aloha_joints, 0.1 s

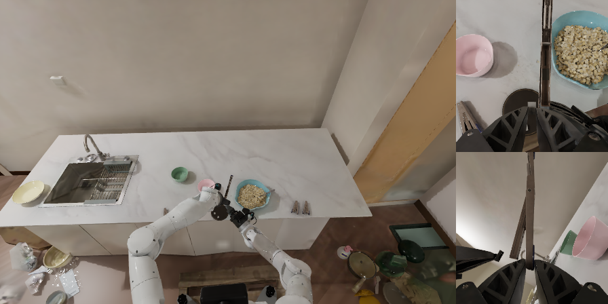R joints -49 -66 22 -52 121 -9 43, 604 -27 132, 77 59 24, 42 -17 -89, 7. L joints -1 -68 5 -74 -125 42 42, 598 0 179, 49 -21 -85, -38 -92 1, 7. Camera -65 -10 1250, 69 -4 -72, -8 -100 -2
[-0.013, -1.190, 0.088, -1.287, -2.175, 0.726, 0.738, 0.10, -0.860, -1.155, 0.387, -0.909, 2.118, -0.161, 0.752, 0.10]

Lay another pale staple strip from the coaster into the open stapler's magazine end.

[-0.008, -1.196, 0.090, -1.286, -2.171, 0.722, 0.736, 0.03, -0.860, -1.175, 0.385, -0.900, 2.111, -0.168, 0.744, 0.00]
